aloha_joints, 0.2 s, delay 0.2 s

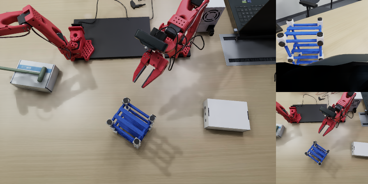R joints 67 15 -27 89 63, 97 -427 113, 8 -20 -98, -99 12 -11, 30. L joints 39 -46 50 23 -88, 184 35 150, 70 -54 -47, -62 -79 -1, 26. Camera 392 21 616, -35 1 -94, 5 100 0
[0.680, -0.801, 0.874, 0.410, -1.531, 0.22, 1.172, 0.265, -0.476, 1.561, 1.104, 0.26]

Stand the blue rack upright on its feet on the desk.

[0.680, -0.801, 0.874, 0.410, -1.531, 0.22, 1.169, 0.257, -0.475, 1.561, 1.104, 0.26]
